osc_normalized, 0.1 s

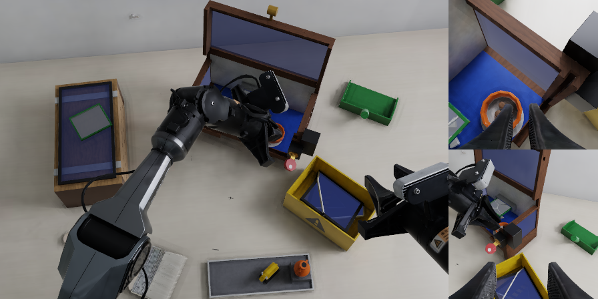R 262 -236 274, 85 22 -48, 24 -97 -1, 41. L 448 -117 105, 12 -63 -77, -98 -18 0, 14. Camera 4 33 950, 44 -6 -89, -13 -99 0

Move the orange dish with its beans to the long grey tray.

[0.000, 0.000, 0.000, 0.000, 0.000, 0.000, 0.16, -0.001, -0.003, -0.010, 0.000, 0.000, 0.000, 0.75]
